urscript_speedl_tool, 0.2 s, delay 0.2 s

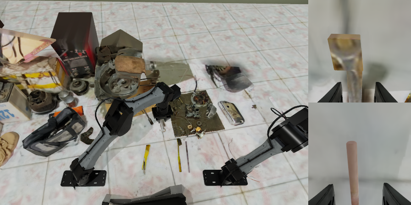R 656 869 343, -2 100 -2, 27 -1 -96, 49. L 55 864 477, 2 100 -9, 98 1 22, 33. Camera 881, 1 82 57, 100 -1 0

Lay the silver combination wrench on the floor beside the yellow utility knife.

speedl(in_tool([0.000, 0.003, 0.000, 0.00, 0.00, 0.00]), a=5) # right
rq_move(127) # right
speedl(in_tool([0.001, -0.001, 0.001, 0.00, -0.01, 0.00]), a=5) # left
rq_move(255) # left
